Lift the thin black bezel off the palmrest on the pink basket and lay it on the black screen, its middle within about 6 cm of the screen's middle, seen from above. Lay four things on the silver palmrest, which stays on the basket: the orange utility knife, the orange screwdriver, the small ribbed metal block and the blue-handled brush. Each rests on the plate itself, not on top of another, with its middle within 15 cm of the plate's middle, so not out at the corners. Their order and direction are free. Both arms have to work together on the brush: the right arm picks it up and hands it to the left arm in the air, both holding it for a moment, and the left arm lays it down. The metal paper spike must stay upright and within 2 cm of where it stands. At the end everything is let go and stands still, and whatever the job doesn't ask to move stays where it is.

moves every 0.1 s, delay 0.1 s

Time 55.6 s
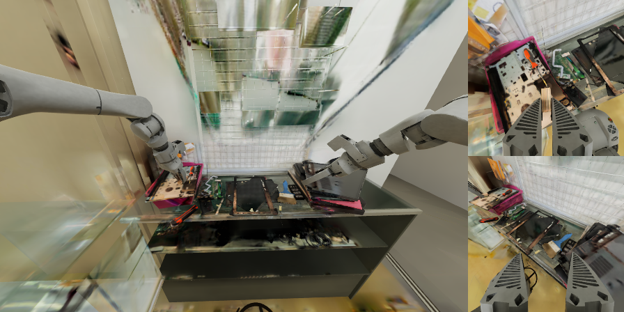C525 R589589379460576550579501561119e636553269 L433604398501592539593514465024e411488295 E500524

L499512501
L499514501
L499513501
L500513501
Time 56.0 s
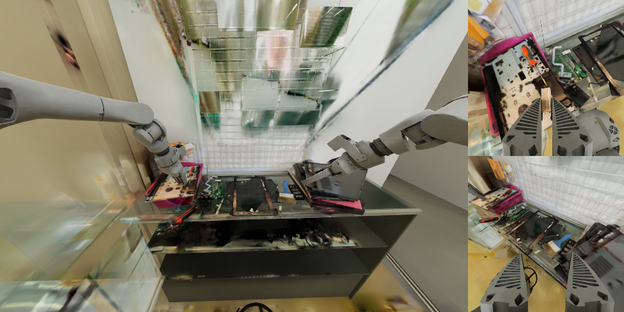C525 R589589379460576550579501561119e636553269 L432608397501592539593514465024e411490296 E500524

L500514501
L499512501
L499509501
L500507501
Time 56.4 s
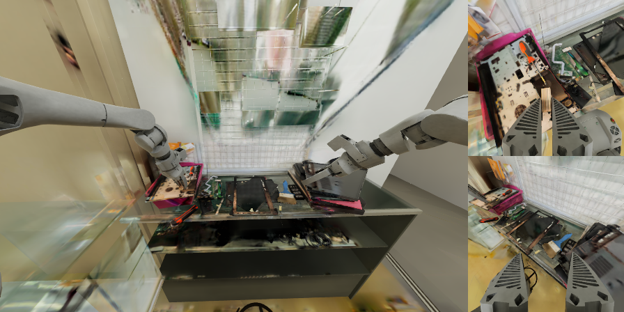C525 R589589379460576550579501561119e636553269 L432612398501592539593514465024e410491297 E500524

L500505501
L499504501
L499502501501500500520
L499501501501500500520
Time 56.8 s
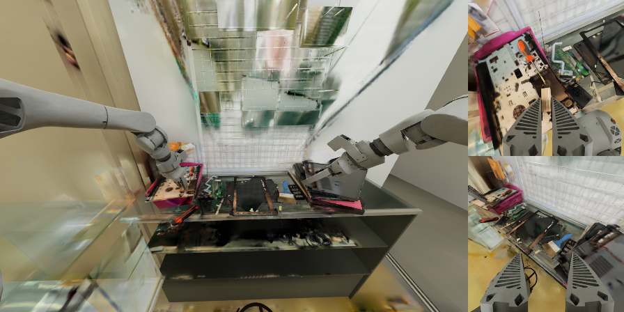C525 R589589379460576550579501561119e636553269 L432614397501592539593514465024e410492297 E500524

L499500502501500500519
L499500502500500500505
hold
hold
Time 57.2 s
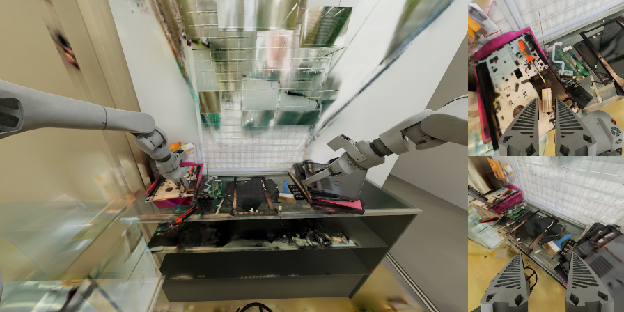C525 R589589379460576550579501561119e636553269 L432614398501592539593514465042e410492297 E500524

hold
L500495500
L500490500
L500486501
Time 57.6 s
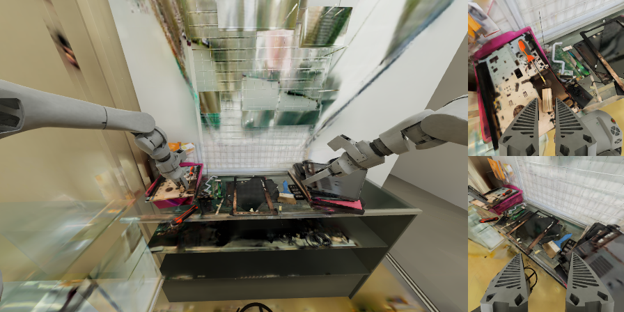C525 R589589379460576550579501561119e636553269 L432613398501592539592514465042e410492297 E500524

L501486500
L502486500
L503485499
L502485499
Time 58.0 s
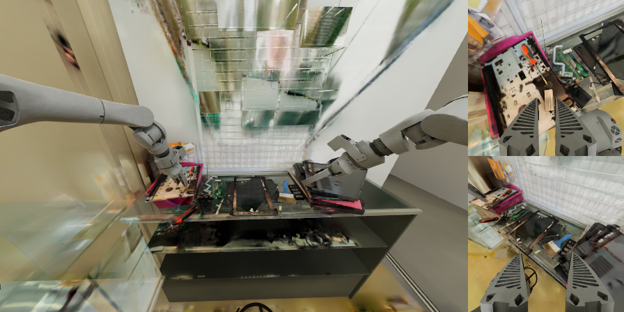C525 R589589379460576550579501561119e636553269 L432608398501592539592514464042e410490296 E500524

L502485499
L503491500
L503496500
L503499499
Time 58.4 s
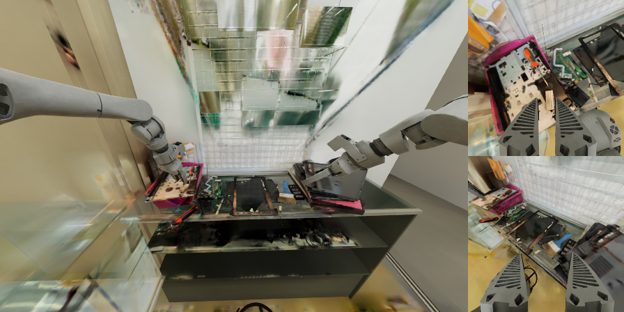C525 R589589379460576550579501561119e636553269 L432604398501592539592515464042e411488295 E500524

L502499498
L502499498
L502499499
hold
hold
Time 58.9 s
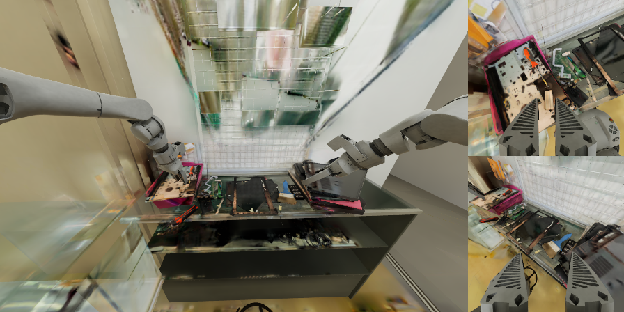C525 R589589379460576550579501561119e636553269 L432604398501592539592514465042e411488295 E500524

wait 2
L501502493500502501500e497499497
L505506475497508503500e492498490
L508510454495516505500e487497482
L509511439493521507500e483496476
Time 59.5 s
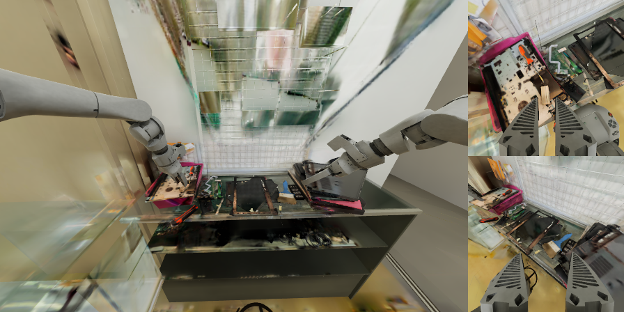C525 R589589379460576550579501561119e636553269 L434607388502594535587515454042e408487291 E500524

L509509437493521507500e483497475
L507507446494518506500e485499478
L504504465497512504500e490500485
L501501485499505502500e495500492
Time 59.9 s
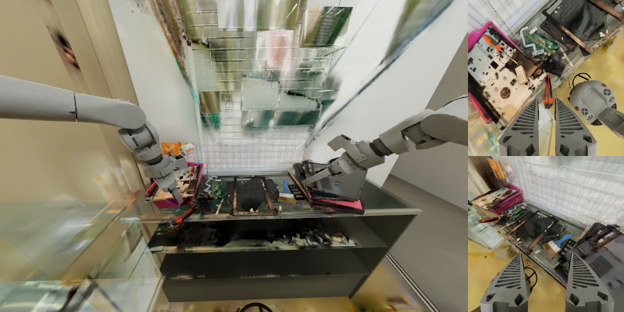C525 R589589379460576550579501561119e636553269 L437610367502596526572517433042e403487284 E500524

L499499497
L499500501
hold
hold
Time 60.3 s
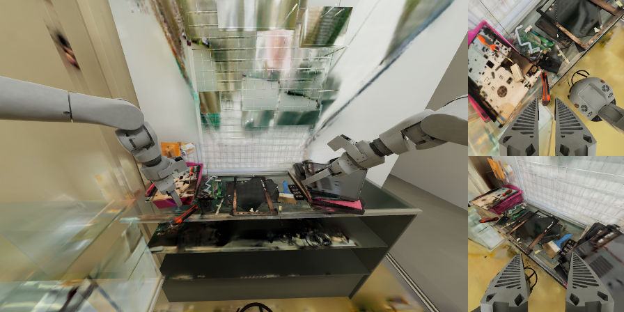C525 R589589379460576550579501561119e636553269 L437609366502596526572517433042e402487283 E500524

hold
L499506503501500500510
L500512504500499500510
L501510503500499500506
L501511503
L502513504e507499508
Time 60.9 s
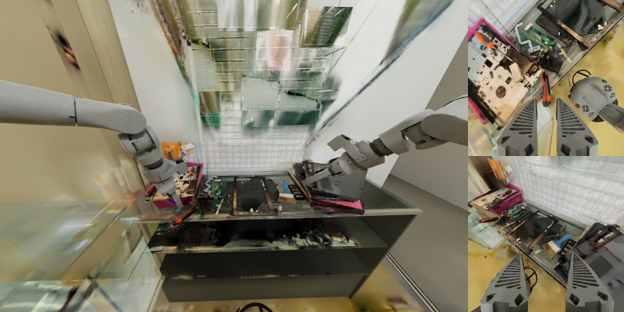C525 R589589379460576550579501561119e636553269 L437613367501596526572518433050e403487285 E500524

L501510504e507497506
L502507505501498500500
L503510505
L501510503
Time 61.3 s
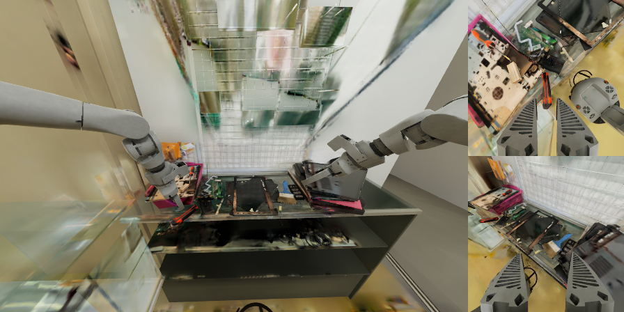C525 R589589379460576550579501561119e636553269 L437617369500596527573518434050e405488287 E500524

L501511503
L500513504
L499510503
L498510503500499500500
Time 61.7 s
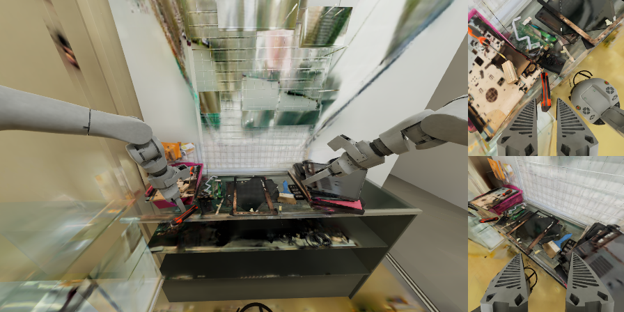C525 R589589379460576550579501561119e636553269 L437621369501596526573517434050e405489290 E500524

L498513505
L499510504
L498511504
L498513505
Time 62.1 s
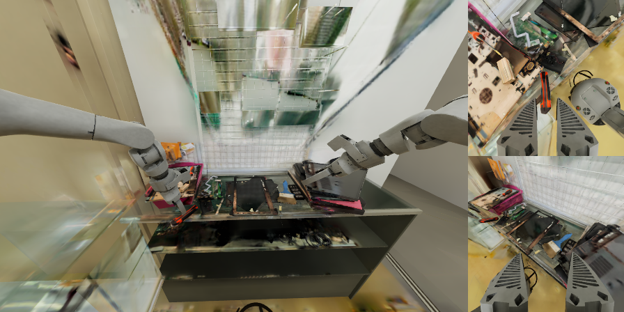C525 R589589379460576550579501561119e636553269 L437625370501597526574517435050e406491292 E500524

L498510503
L498510503
L497513504
L497510503
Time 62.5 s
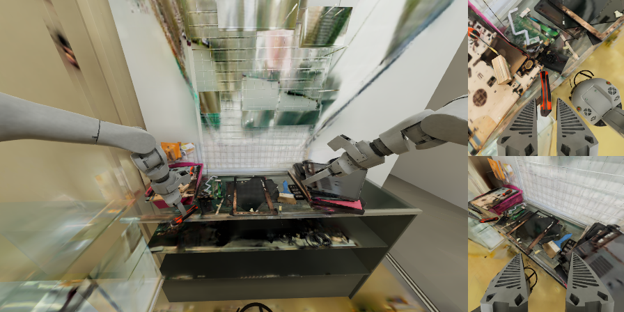C525 R589589379460576550579501561119e636553269 L436630371501597526574517435050e406493294 E500524

L498511502
L498513504
L498510503
L497510503
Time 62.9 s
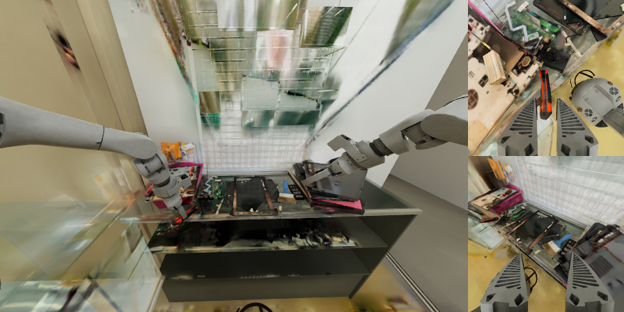C525 R589589379460576550579501561119e636553269 L436634371501597526574517435050e406495295 E500524

L497513504
L497511503
L497511502
L497512503
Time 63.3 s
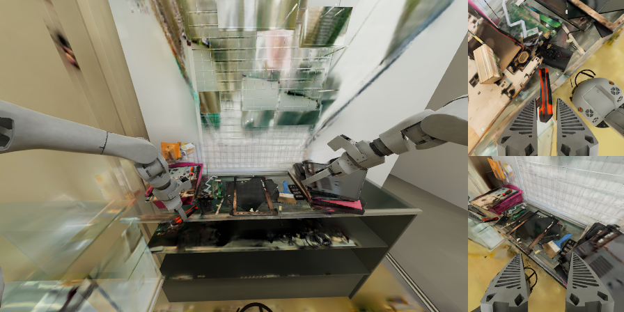C525 R589589379460576550579501561119e636553269 L435638372501597526574517435050e406497297 E500524

L498510503
L498507503
L498506503
L499504503
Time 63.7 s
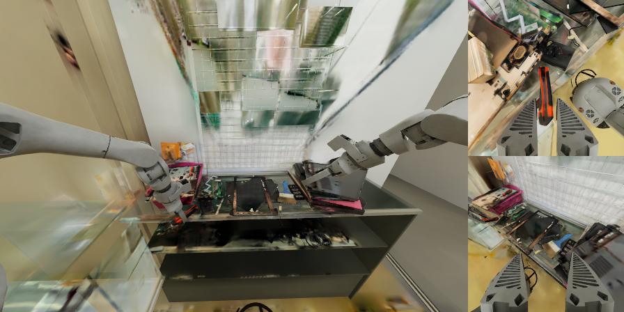C525 R589589379460576550579501561119e636553269 L435641372501597526574517435050e406499298 E500524

L499503502
L499501503501499500460
L499501503501499500460
L500501501500499500467
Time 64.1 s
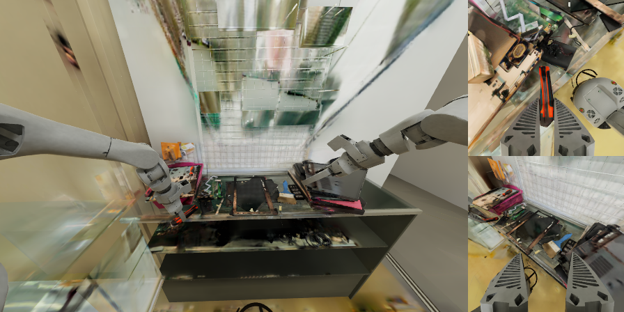C525 R589589379460576550579501561119e636553269 L434642372500596527574518435033e406499299 E500524

L500500501500499499467
L500500500500500499467
L500495500
L500489500
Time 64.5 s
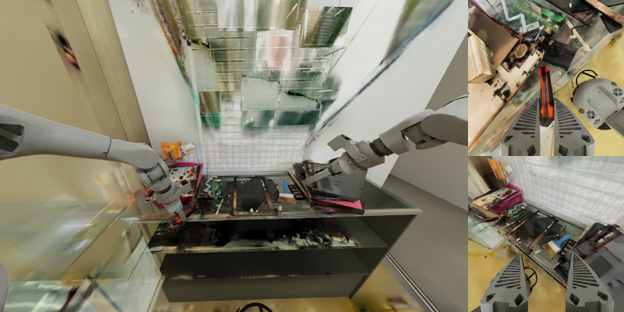C525 R589589379460576550579501561119e636553269 L435641373501596527574517435033e406499298 E500524

L503486500
L506486499
L509487500
L509488500
